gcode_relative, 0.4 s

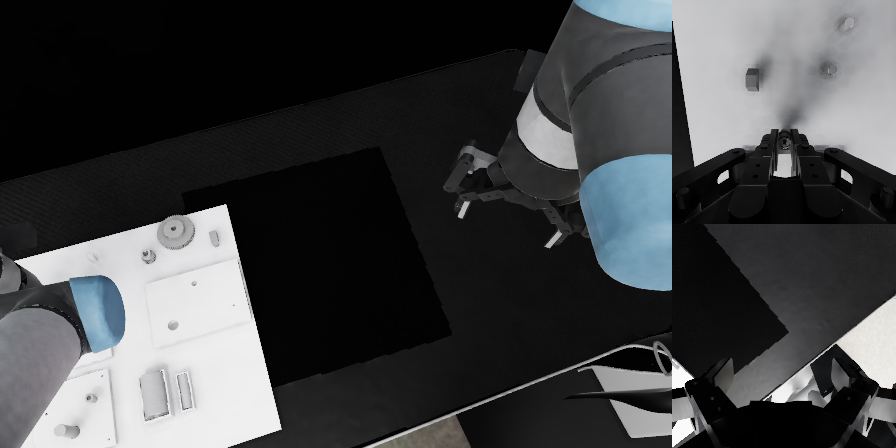R 323 -247 301, -3 0 -100, -66 -76 1, 85. L 485 335 43, 0 0 -100, -2 -100 0, 11. Camera 159 -1 775, 42 -14 -90, -32 -95 0

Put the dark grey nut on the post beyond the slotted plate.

T2 G91 G1 X0.1 Y0.0 Z0.5 A0.0 B0.0 C0.0 S26.1
